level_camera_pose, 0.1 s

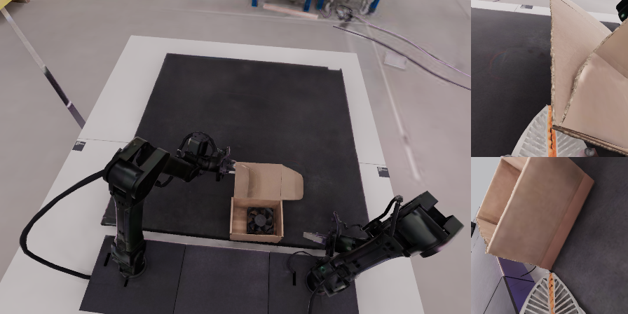R 259 823 215, -87 35 34, 48 77 42, 0. L 43 776 437, 97 25 -4, -2 -7 -100, 0. Camera 885, 2 85 53, 100 -3 0
R565706304413535534548577542000 L511694359597525496498493400000

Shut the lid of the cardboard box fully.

L510682353595529505507495400000
